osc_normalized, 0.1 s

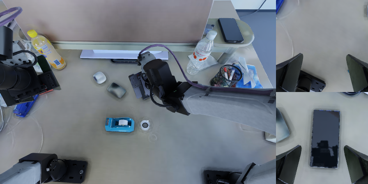R 355 11 61, 70 43 -57, 53 -85 1, 86. L 233 344 185, 44 26 -86, 50 -87 -1, 87. Camera 55 5 554, 46 6 -89, 6 -100 -3

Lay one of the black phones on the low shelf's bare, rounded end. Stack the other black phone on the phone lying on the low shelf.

[-0.003, 0.004, -0.003, -0.002, -0.002, 0.005, -1.00, 0.000, 0.000, 0.000, 0.000, 0.000, 0.000, -1.00]
